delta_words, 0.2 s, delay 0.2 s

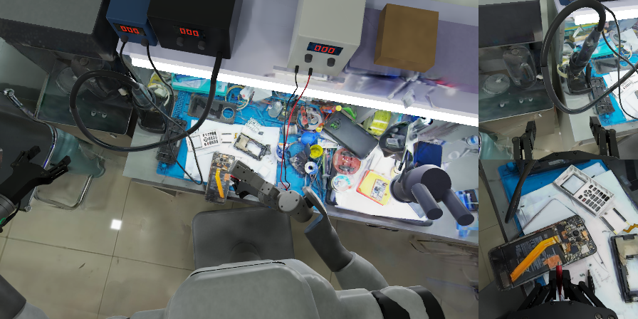R -13 957 114, -60 70 37, 53 1 85, 8. L -435 705 136, 27 58 77, 95 -4 -31, 72. Camera 1007, 0 98 18, 100 0 0

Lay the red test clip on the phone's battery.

R left 20 up 2 near 6 ccw 7 close 8
